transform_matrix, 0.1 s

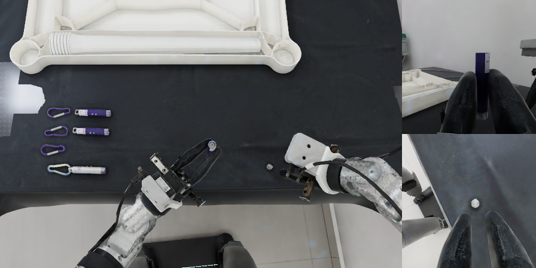R 249 -195 54, 30 50 -81, 86 -51 1, 13. L 277 -50 134, 55 -76 35, -81 -59 1, 12. Camera 149 -8 719, 26 -5 -96, -11 -99 3
right matrix: 0.407 0.861 0.305 0.249 0.701 -0.508 0.500 -0.195 0.585 0.010 -0.811 0.054; gripper: 0.013
left matrix: -0.197 -0.810 0.552 0.277 0.286 -0.586 -0.758 -0.050 0.938 0.008 0.347 0.134; gripper: 0.012

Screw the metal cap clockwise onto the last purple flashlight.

right matrix: 0.421 0.859 0.292 0.245 0.700 -0.513 0.498 -0.197 0.577 -0.006 -0.817 0.051; gripper: 0.014
left matrix: -0.198 -0.810 0.553 0.277 0.286 -0.587 -0.757 -0.049 0.937 0.008 0.348 0.135; gripper: 0.000
